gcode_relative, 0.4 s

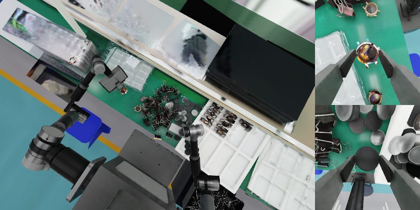R 351 -57 74, 0 0 -100, 9 -100 0, 42. L 392 396 77, -11 -40 -91, -97 25 1, 40. Camera 274 38 1190, 14 10 -99, 53 -85 -1

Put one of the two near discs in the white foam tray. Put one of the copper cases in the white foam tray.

T1 G91 G1 X6.6 Y-57.8 Z15.3 A0.0 B0.0 C0.0 S0.0
T2 G91 G1 X2.5 Y-109.0 Z18.3 A0.2 B0.0 C0.0 S0.0
